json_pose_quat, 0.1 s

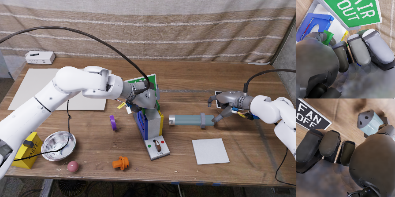R 601 -306 78, 0 36 -93, -100 5 2, 70, tips -21 -126 239, -21 -205 239, 4 -138 136, 28 -137 128, 36 -151 114. L 550 4 173, 46 19 -87, 38 -92 1, 5, tips -48 160 216, -47 171 216, -24 140 124, -1 144 121, 16 150 113. Camera 27 -1 824, 66 -2 -75, -1 -100 1
{"right": {"position": [0.601, -0.306, 0.078], "rotation": [0.124, -0.675, 0.715, 0.131], "gripper": 0.070, "thumb": [-0.021, -0.126, 0.239], "index": [-0.021, -0.205, 0.239], "middle": [0.004, -0.138, 0.136], "ring": [0.028, -0.137, 0.128], "little": [0.036, -0.151, 0.114]}, "left": {"position": [0.550, 0.004, 0.173], "rotation": [0.048, -0.947, -0.189, -0.255], "gripper": 0.005, "thumb": [-0.048, 0.160, 0.216], "index": [-0.047, 0.171, 0.216], "middle": [-0.024, 0.140, 0.124], "ring": [-0.001, 0.144, 0.121], "little": [0.016, 0.150, 0.113]}}

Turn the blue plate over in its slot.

{"right": {"position": [0.602, -0.306, 0.078], "gripper": 0.073, "index": [-0.021, -0.204, 0.239]}, "left": {"position": [0.551, 0.005, 0.175], "rotation": [0.048, -0.947, -0.190, -0.255], "gripper": 0.000, "index": [-0.047, 0.172, 0.217]}}
